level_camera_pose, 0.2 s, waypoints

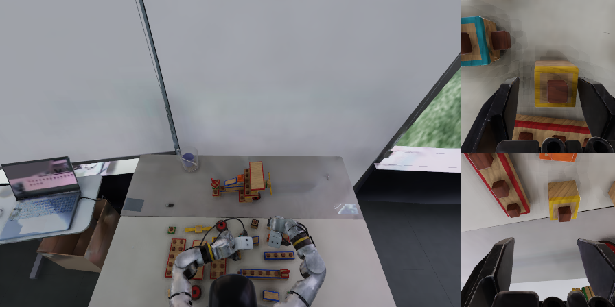R 191 999 462, 13 87 47, -96 0 27, 50. L 10 1058 349, 25 97 3, 10 0 -100, 46. Camera 1086, -1 76 65, 100 2 0
R548750366513587547404500527050 L503765337525597503510500400046

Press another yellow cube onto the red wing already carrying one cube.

R548750365513587547404500527050 L503766337525597502509499400047
